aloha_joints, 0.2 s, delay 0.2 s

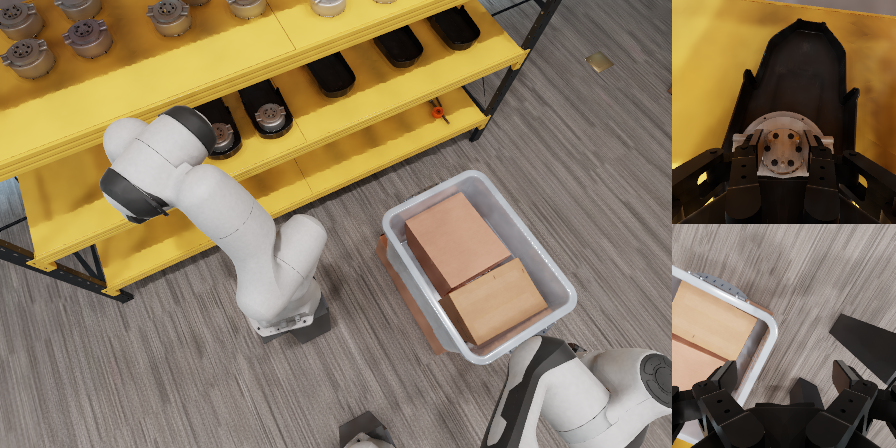R joints 17 -26 -9 -146 -4 120 26, 397 -198 280, 0 1 -100, -87 -50 -1, 85. L joints 122 30 -4 -134 24 206 -52, -229 850 88, -13 65 -75, 98 18 -1, 34. Camera 4 -4 1167, 16 33 -93, 90 -44 0
[2.125, 0.530, -0.061, -2.334, 0.420, 3.599, -0.907, 0.40, 0.297, -0.455, -0.154, -2.545, -0.074, 2.099, 0.457, 1.00]

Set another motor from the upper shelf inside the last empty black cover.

[2.169, 0.547, -0.104, -2.327, 0.401, 3.602, -0.862, 0.55, 0.297, -0.455, -0.154, -2.545, -0.074, 2.099, 0.457, 1.00]
